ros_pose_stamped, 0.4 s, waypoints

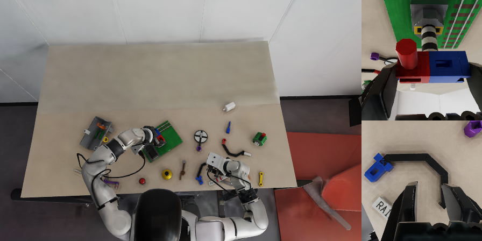R 248 -178 42, 17 46 -87, 94 -34 0, 26. L 360 60 99, 31 -41 -86, 80 61 0, 66. Camera 26 -43 1092, 38 1 -92, 4 -100 1
right_pose: {position: {x: 0.2484, y: -0.1777, z: 0.0419}, orientation: {x: -0.790, y: -0.557, z: -0.210, w: 0.145}}
right_gripper: {position: 0.0262}
left_pose: {position: {x: 0.3595, y: 0.0600, z: 0.0990}, orientation: {x: 0.427, y: 0.864, z: -0.121, w: 0.239}}
left_gripper: {position: 0.0659}

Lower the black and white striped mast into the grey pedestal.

right_pose: {position: {x: 0.2484, y: -0.1776, z: 0.0419}, orientation: {x: -0.791, y: -0.556, z: -0.210, w: 0.146}}
right_gripper: {position: 0.0257}
left_pose: {position: {x: 0.3596, y: 0.0600, z: 0.0960}, orientation: {x: 0.432, y: 0.862, z: -0.120, w: 0.237}}
left_gripper: {position: 0.0255}
